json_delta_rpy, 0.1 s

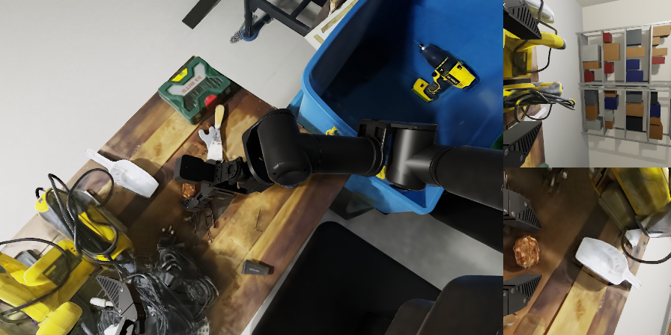R 526 -22 14, 55 35 -76, 54 -84 0, 64. L 482 234 269, 95 -15 -28, -15 -99 0, 108. Camera 282 27 764, 18 -25 -95, -82 -58 0

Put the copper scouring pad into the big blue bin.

{"right": {"position": {"x": -0.7, "y": -0.1, "z": 3.0}, "grip": 0.32}}
